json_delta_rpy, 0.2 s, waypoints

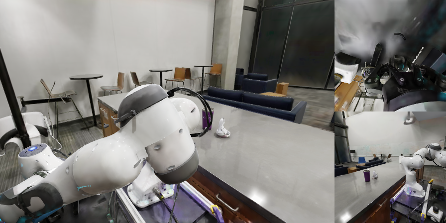R 132 429 17, 21 4 -98, -21 98 0, 57. Camera -525 341 618, 75 -56 -34, -60 -80 -2

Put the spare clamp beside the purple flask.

{"arm": {"position": {"x": 0.0, "y": 0.2, "z": 0.3}, "rotation": {"roll": -0.1, "pitch": 0.1, "yaw": 0.7}, "grip": 0.66}}
